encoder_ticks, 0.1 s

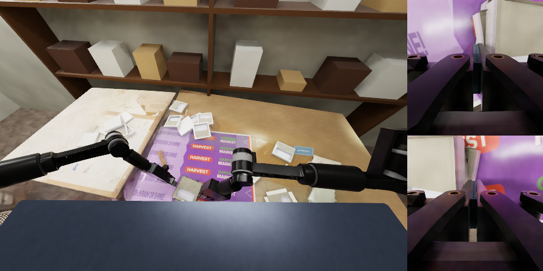R joints -38 68 -102 48 63 104, 294 6 59, 12 34 -93, -32 -87 -36, 0. L joints 28 35 -105 95 -56 155, 350 153 57, -2 -38 -93, -36 -86 36, 0. Torso joints 324. Base. Camera 110 -2 773, 61 1 -79, 1 -100 0
1621,2820,885,2594,2768,3228,0,2367,2446,855,3131,1410,3816,0,324,0,0,2048

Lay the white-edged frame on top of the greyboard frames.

1621,2819,884,2594,2768,3228,0,2367,2446,855,3131,1410,3817,0,324,0,0,2048
